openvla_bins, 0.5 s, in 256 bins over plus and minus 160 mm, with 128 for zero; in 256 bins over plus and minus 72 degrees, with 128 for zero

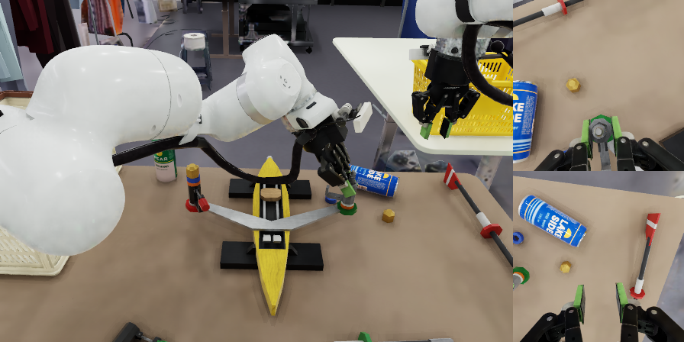R 382 -84 835, -1 83 55, 99 -7 13, 41. L 196 32 821, 56 78 27, -34 52 -78, 25. Camera 585, 2 -83 -56

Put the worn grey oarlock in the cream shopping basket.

128 128 128 128 128 128 119 129 88 101 128 128 128 0
